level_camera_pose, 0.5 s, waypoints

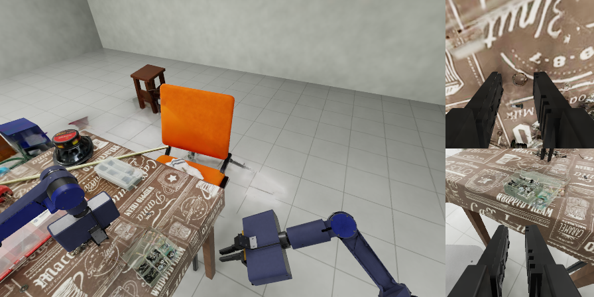R 10 549 232, -88 47 -2, -2 1 100, 11. L -371 641 317, 0 100 0, -64 0 -77, 20. Base. Camera 657, 0 65 76, 100 -1 0
R502637308412547498498501600011 L407660329500600500436500423020 B500500500

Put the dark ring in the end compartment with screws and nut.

R502637308412547498498501600010 L408661329500600499436500423019
